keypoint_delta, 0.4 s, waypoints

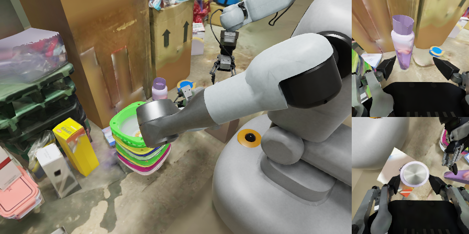R 206 760 860, -8 91 -41, -98 0 19, 67. L 1 833 864, -47 47 75, 85 -1 53, 91. Camera 1053, 0 74 67, 100 0 0

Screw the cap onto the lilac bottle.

R420491563430495496515491494 L479565514463478506475477474
